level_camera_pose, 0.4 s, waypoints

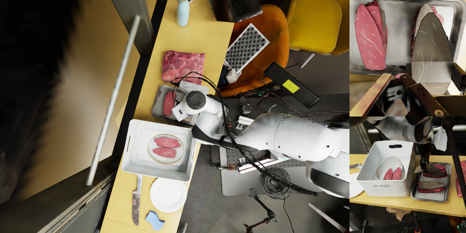R 70 997 73, 0 100 -1, 97 0 -23, 56. Camera 1175, 0 100 3, 100 0 0
R517749268500600499597500477056

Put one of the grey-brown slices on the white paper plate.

R519736266500600500595500469035
